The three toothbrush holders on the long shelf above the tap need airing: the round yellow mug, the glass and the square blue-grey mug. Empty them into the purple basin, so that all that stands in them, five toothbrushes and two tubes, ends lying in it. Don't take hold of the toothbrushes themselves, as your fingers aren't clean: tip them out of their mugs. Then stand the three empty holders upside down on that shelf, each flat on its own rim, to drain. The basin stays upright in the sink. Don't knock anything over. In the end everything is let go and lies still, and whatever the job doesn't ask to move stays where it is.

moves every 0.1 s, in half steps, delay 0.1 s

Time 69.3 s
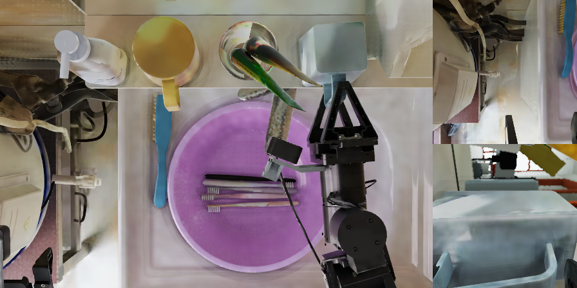C591 R534697267492500600502400500089 L425705211501588548600499500098

hold
hold
hold
R494500497
R489500496500502500500
R479500490500506500500
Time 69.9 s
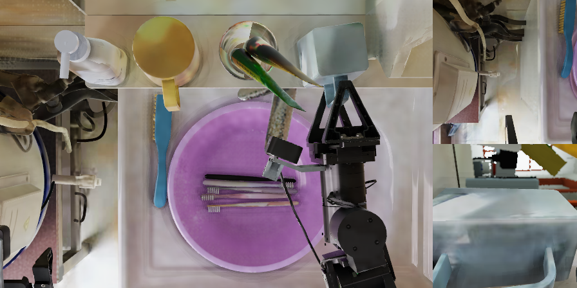C591 R534697267493500600502400500097 L425705211501588548600499500098

R468500484500508500500
R457500478500512500500
R458500474500516500500
R459500468500518500500
R462498463500522500500
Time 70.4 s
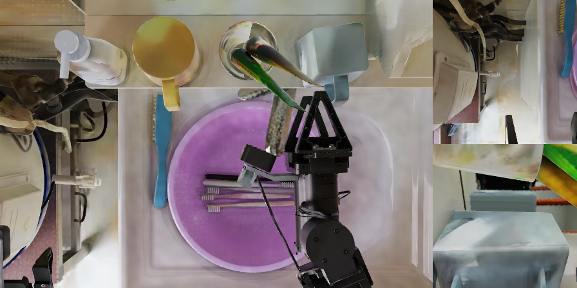C591 R525697263497500600502400500097 L425705211501588548600499500098

R465500457500518502500
R466500451499512504500
R474500453500506514500
R478496453499502526500
R485486461498496548500
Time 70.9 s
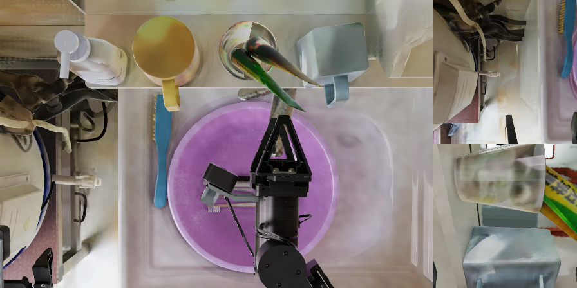C591 R515700255502502600503400502097 L425705211501588548600499500098

R490476466499492565500
R492470474500488579500
R488472478501482586500
R483478481499478589500
R481482482497476589500
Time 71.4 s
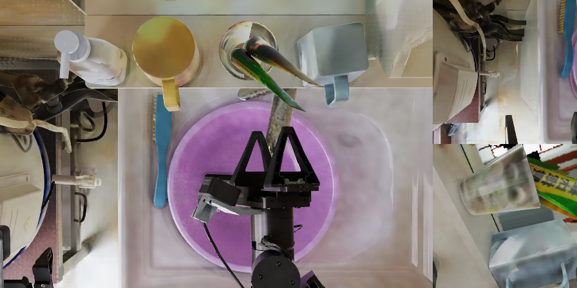C591 R512700252497506600538408506097 L425705211501588548600499500098

R480482488496476591500
R483482493496478591500
R483480503496478591496
R482480511496476591500
R480488519495476588494
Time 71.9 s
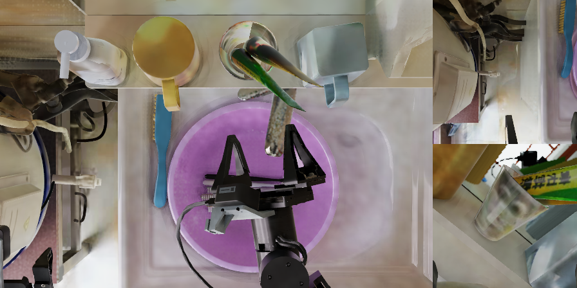C591 R509699252483503599578440515095 L425705211501588548600499500098

R475502524491474586500
R473512526488474577500
R476508522490476569500
R481502515493480554500
R486498510495484542500
